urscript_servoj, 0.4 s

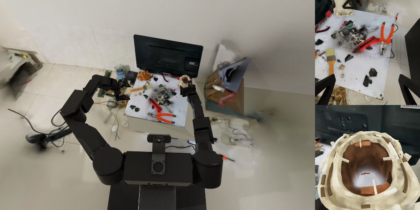R joints -40 10 14 -42 -15 15 9, 695 -189 70, 91 28 -32, 29 -96 -1, 71. L joints 75 -43 -82 55 58 -71 -17, 526 213 208, 7 -74 -67, -100 -9 0, 99. Camera -149 3 1249, 49 1 -87, 3 -100 1
servoj([-0.6979, 0.1722, 0.2500, -0.7361, -0.2607, 0.2556, 0.1587]) # right
rq_move(74) # right
servoj([1.3146, -0.7428, -1.4354, 0.9604, 1.0173, -1.2394, -0.2910]) # left
rq_move(3) # left

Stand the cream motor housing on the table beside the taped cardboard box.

servoj([-0.7300, 0.1519, 0.2581, -0.6542, -0.2445, 0.2421, 0.1132]) # right
rq_move(176) # right
servoj([1.3125, -0.7431, -1.4394, 0.9576, 1.0106, -1.2407, -0.2795]) # left
rq_move(0) # left
